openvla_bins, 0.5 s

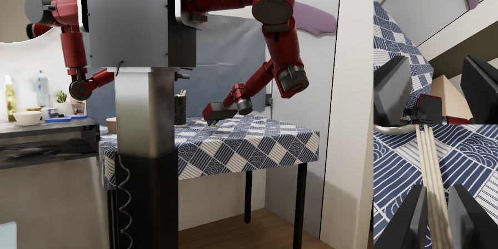R 120 -12 1451, -34 48 80, 90 -8 43, 17. L 7 -258 1480, 94 8 32, 28 -72 -64, 41. Camera 295, 0 -98 -18

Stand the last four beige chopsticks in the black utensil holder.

118 94 106 164 123 146 35 128 128 128 128 128 128 132
